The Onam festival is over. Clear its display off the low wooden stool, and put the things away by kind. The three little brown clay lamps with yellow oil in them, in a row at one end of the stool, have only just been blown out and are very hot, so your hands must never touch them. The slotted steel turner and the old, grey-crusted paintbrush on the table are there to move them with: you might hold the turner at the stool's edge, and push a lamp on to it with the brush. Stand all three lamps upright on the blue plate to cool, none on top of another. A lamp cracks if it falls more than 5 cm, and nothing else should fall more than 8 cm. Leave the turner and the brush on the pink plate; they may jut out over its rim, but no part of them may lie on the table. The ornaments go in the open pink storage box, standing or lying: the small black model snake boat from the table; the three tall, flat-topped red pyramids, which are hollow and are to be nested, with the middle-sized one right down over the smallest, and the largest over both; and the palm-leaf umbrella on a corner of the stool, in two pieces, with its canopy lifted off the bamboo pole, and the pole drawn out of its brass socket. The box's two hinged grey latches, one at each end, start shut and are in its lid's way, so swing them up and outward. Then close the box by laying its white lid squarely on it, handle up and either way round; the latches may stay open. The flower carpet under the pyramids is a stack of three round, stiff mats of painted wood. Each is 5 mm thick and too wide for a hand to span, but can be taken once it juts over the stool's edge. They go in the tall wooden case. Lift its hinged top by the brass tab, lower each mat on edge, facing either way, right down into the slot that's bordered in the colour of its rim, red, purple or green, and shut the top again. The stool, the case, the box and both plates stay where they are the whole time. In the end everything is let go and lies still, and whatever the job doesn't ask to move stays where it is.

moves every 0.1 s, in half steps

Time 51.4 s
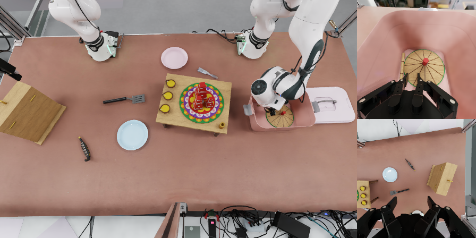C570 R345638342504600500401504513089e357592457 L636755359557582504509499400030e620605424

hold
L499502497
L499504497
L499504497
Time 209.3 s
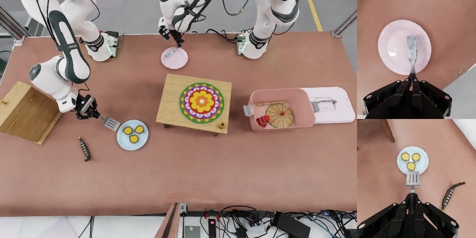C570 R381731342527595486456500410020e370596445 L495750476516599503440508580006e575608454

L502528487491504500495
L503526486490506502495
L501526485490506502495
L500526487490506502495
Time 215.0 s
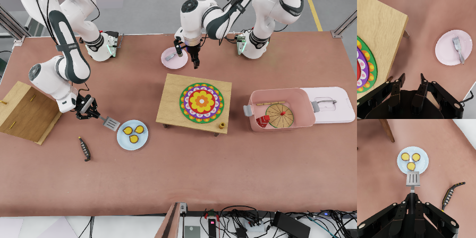C570 R381730342527595487456500410020e370596445 L518721414511599496476507597050e605594461

L543454439509516504500
L534460452509512504500
L533458450509512504500
L533456447509514504500
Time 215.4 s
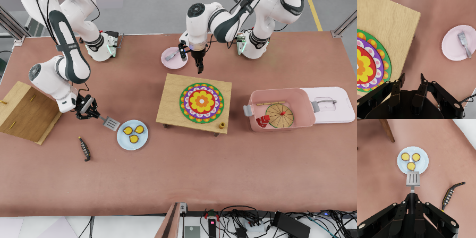C570 R381730342527595487456500410020e370596445 L523718404510599495483506598050e607593461

L535452437509516504500
L528456451509512504500
L530458448509512504500
L529458445511514505500
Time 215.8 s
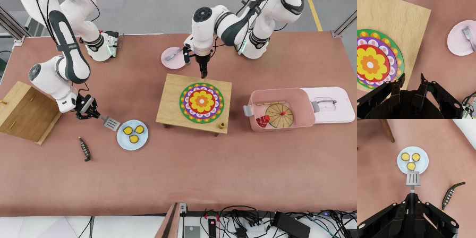C570 R381730342527595487456500410020e370596445 L527714394509600495490506599050e609593460

L533456436511516505500
L526462451509512504500
L526466446509512504500
L525468443511514505500
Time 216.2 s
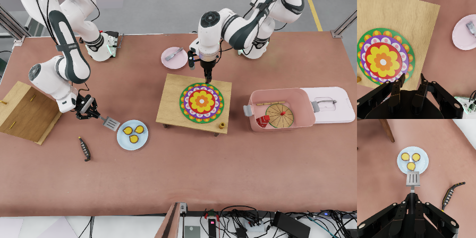C570 R381730342527595487456500410020e370596445 L532711384508600495496505600050e610593459

L529470432511518505500
L522476446511514505500
L520482441511514505500
L517488437511514505500
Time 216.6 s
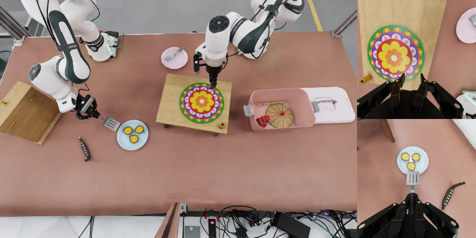C570 R381730342527595487456500410020e370596445 L538708374507600495503505600050e610593457

L521490426511518505500
L516492439512514503500
L517494433512514503500
L519494429511516505500
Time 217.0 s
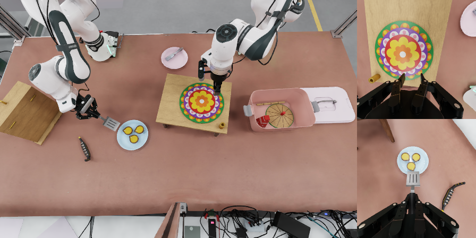C570 R381730342527595487456500410020e370596445 L542707364506600496509504600050e610594452

L522494419509518504500
L517494437509514504500
L510516452509510504500
L504532469509508504500
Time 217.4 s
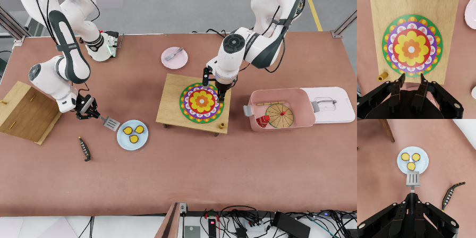C570 R381730342527595487456500410020e370596445 L546708355505600497515503599050e608596447

L500540478507508504500
L498540477506508505500
L497528479505506504500
L498522481505506504500
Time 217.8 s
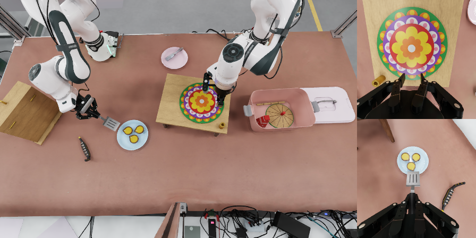C570 R381730342527595487456500410020e370596445 L546715353505600499516501599050e607597443

L496516485503504504500
L497514488503504504500
L496514489
L498510490
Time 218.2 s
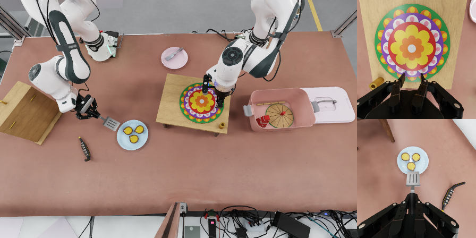C570 R381730342527595487456500410020e370596445 L546717352504600499517500599050e606598441

L498512490
L500514491
L500514491
L502510492
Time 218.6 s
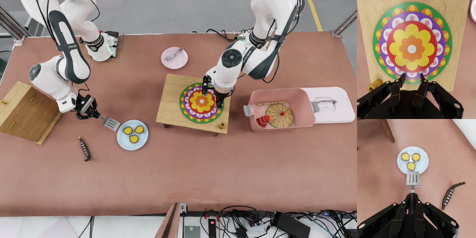C570 R381730342527595487456500410020e370596445 L545719352504600499517500599050e606598440

L502504492
L504500493
L504498493
L504498493
